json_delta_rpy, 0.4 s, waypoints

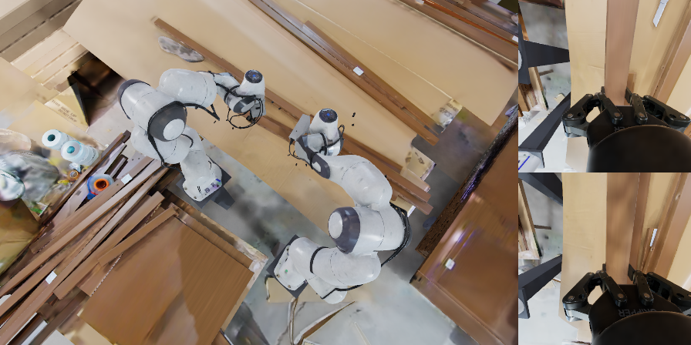R 441 8 475, -1 0 -100, 98 17 -1, 49. L 385 322 476, 0 -1 -100, 99 16 0, 49. Camera -43 -77 1602, 19 16 -97, 66 -75 0

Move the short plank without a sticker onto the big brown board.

{"right": {"position": {"x": -9.1, "y": -5.2, "z": 31.7}, "rotation": {"roll": -0.1, "pitch": -0.2, "yaw": 0.1}, "grip": 0.10}, "left": {"position": {"x": -9.6, "y": -4.9, "z": 29.5}, "rotation": {"roll": 0.4, "pitch": -0.2, "yaw": 0.5}, "grip": 0.86}}
